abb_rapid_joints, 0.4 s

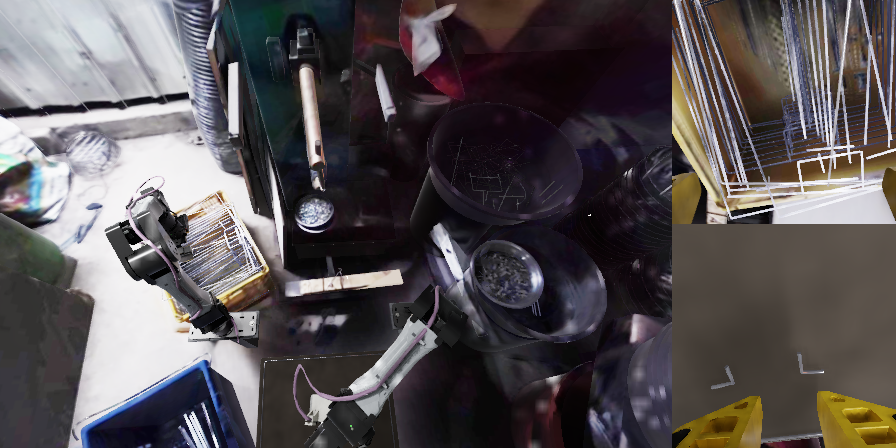R joints 132 108 87 -71 -4 48, -240 -64 463, -3 -7 -100, 99 -10 -2, 29. L joints 28 104 67 -53 0 -78, 275 458 398, -2 -1 -100, 96 29 -2, 93. Camera -197 -32 1355, 47 -2 -88, -6 -100 -1
T_ROB_R: MoveAbsJ [132.1,108.4,87.0,-70.8,-4.1,47.8], vmax, fine, tool0;
T_ROB_R: g_MoveTo 29.3;
T_ROB_L: MoveAbsJ [28.4,104.4,66.7,-53.2,0.3,-78.3], vmax, fine, tool0;
T_ROB_L: g_MoveTo 93.4;

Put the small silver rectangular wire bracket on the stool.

T_ROB_R: MoveAbsJ [110.3,91.7,77.1,-77.1,-0.5,39.9], vmax, fine, tool0;
T_ROB_R: g_MoveTo 30.3;
T_ROB_L: g_MoveTo 94.2;
